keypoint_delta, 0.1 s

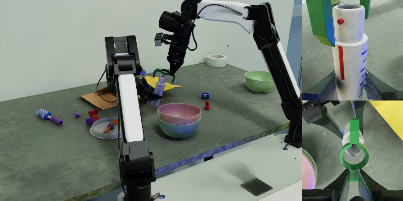R 78 412 1261, -21 97 14, 14 -11 98, 10. L 25 505 1277, 84 40 35, 29 20 -93, 33. Camera 592, 0 38 92, 100 0 0

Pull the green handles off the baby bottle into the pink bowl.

R533463479492497502488500484 L502499500491492529510506468
